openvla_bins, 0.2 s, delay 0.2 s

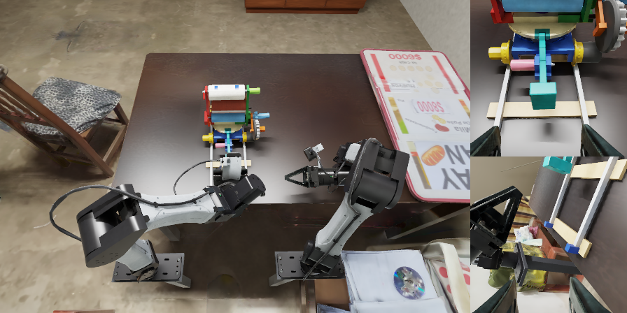R 178 69 807, -97 4 25, 26 13 96, 37. L -17 39 807, -5 -54 84, 100 -4 4, 56. Camera 843, 2 -51 -86

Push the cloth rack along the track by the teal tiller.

128 128 128 128 128 128 100 128 128 128 128 128 128 146
